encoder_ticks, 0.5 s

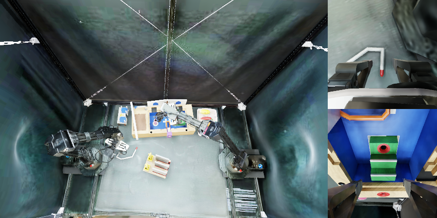R joints -30 44 -38 -17 109 -37, 278 -104 102, 5 -51 -86, 100 9 0, 64. L joints 33 -10 54 -14 65 152, 49 307 36, -36 14 -92, 37 93 0, 38. Camera -198 29 1249, 43 -2 -90, 2 -100 3
1705,2549,1611,1858,3285,1632,64,2420,1937,2658,1888,2785,3772,38

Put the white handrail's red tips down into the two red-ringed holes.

1705,2549,1611,1858,3285,1632,65,2412,1974,2681,1878,2727,3785,38
